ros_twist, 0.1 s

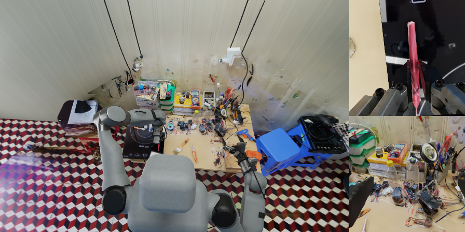R 421 -334 325, 93 26 -27, 26 -97 -4, 100. L 445 124 87, -14 1 -99, -1 100 1, 10. Camera -89 -25 1337, 53 4 -85, 7 -100 0

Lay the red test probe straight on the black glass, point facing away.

right_twist: {linear: {x: 0.000, y: 0.000, z: 0.000}, angular: {x: 0.00, y: 0.00, z: 0.00}}
right_gripper: {position: 0.100}
left_twist: {linear: {x: 0.001, y: 0.003, z: -0.002}, angular: {x: -0.01, y: -0.01, z: 0.02}}
left_gripper: {position: 0.006}
